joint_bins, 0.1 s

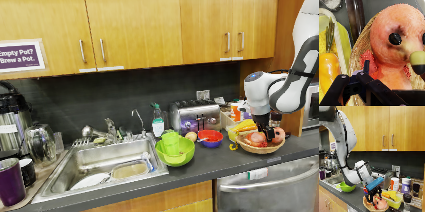R joints -8 4 -11 -149 -59 155 -25, 431 -176 79, 8 -42 -90, -85 44 -28, 76. Camera -31 577 440, 90 -38 -21, -40 -91 -9

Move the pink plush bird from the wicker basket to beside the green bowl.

128 128 128 128 128 128 128 221
